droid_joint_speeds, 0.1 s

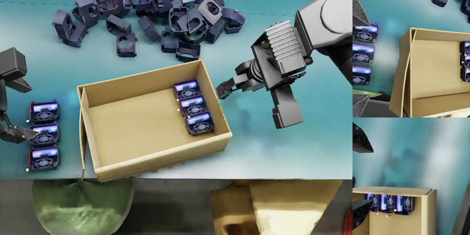R joints -74 -45 67 -78 45 -75 63, 495 -213 184, 20 6 -98, -30 95 -1, 80. L joints -43 70 -43 -123 18 57 -63, 419 256 192, 11 -39 -91, -96 -28 0, 108. Camera 144 -7 850, 38 -8 -92, -1 -100 8

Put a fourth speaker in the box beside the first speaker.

[-0.10, 0.04, -0.35, 0.57, 1.14, -0.57, -1.02, 0.04, -0.57, -0.28, -0.68, 0.58, -0.90, -1.04, -0.86, 0.05]
